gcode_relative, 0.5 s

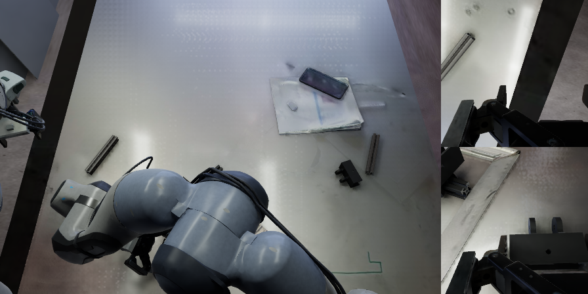R 245 81 20, -21 -71 -67, -96 28 0, 87. L 496 500 173, 0 0 -100, -34 94 0, 88. Camera -59 -81 1105, 52 3 -85, 6 -100 0

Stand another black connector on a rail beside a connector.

T1 G91 G1 X-0.3 Y-0.6 Z0.3 A0.0 B0.0 C0.0 S88.0
T2 G91 G1 X0.0 Y0.0 Z0.0 A0.0 B0.0 C0.0 S88.0
